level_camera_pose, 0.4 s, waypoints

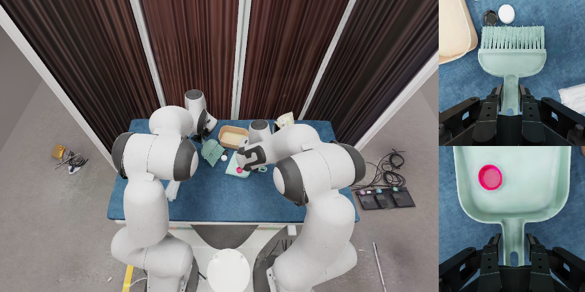R 194 1111 585, 10 99 -7, 41 2 91, 33. L -89 1052 719, 4 100 2, -52 4 -86, 21. Camera 1165, 0 84 54, 100 0 0
R548778396510599493541502591033 L478763430504600502448504414021

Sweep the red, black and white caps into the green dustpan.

R548777396511599493543502590000 L484763423503600505459506409000
